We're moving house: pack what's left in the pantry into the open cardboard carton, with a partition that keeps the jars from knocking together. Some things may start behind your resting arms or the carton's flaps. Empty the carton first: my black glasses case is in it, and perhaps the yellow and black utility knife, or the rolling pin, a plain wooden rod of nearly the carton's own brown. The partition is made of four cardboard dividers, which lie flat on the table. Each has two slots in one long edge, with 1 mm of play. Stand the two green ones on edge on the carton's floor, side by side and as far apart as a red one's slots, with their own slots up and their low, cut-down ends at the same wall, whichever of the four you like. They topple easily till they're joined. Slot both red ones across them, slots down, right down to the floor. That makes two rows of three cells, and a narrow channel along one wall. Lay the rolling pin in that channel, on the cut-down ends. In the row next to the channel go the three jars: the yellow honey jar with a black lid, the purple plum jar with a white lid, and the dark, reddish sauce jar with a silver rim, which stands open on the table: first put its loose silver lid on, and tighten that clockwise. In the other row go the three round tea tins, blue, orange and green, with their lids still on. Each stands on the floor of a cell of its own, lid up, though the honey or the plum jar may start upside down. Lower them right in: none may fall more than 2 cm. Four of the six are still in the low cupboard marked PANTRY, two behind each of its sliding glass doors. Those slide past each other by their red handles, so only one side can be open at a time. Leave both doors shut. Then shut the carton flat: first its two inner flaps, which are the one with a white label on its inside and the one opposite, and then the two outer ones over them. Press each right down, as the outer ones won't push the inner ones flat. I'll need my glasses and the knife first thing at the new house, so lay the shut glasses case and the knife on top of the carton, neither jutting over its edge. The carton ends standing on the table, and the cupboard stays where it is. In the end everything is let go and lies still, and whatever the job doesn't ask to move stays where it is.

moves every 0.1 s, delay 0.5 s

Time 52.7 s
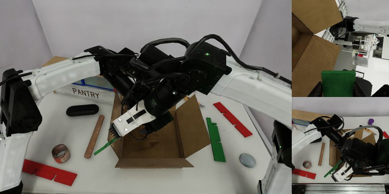C542 R495597329456587520558545432051 L507605347572547449533412466043

hold
hold
hold
R493504501501498502500
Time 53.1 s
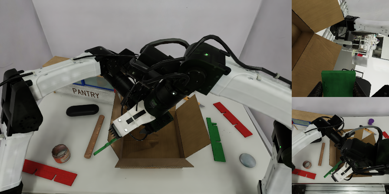C542 R495597329456588520558545432051 L507605347571547448534412467043

R488507502502497503500
R486506502502497504500
R487504503503498504500
R489503503502498504500
R491505502502498502500
R493503502502498502500
R495502502
